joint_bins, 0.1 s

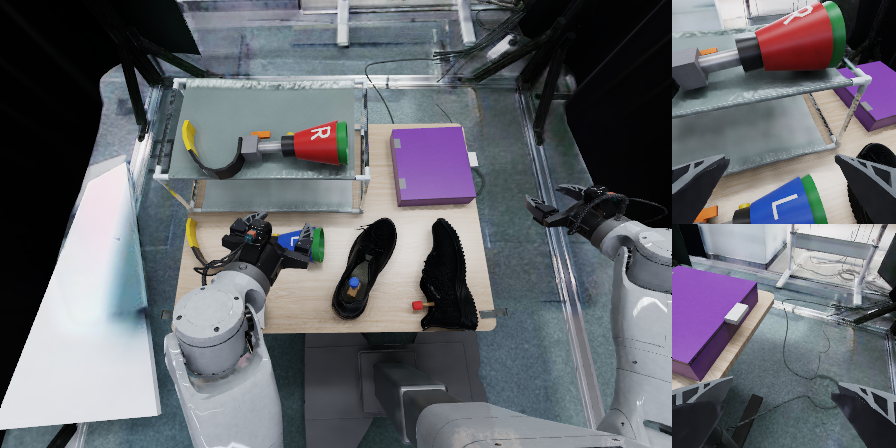R joints -99 -81 111 -101 -12 30 42, 462 -300 117, 79 22 -58, 30 -95 4, 79. L joints 118 -77 -122 -133 1 49 -48, 358 299 236, 78 -23 -59, -28 -96 0, 79. Camera 165 202 792, 32 0 -95, -1 -100 0

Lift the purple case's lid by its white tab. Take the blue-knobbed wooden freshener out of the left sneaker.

128 130 125 130 126 121 127 129 137 126 127 128 126 114 124 163
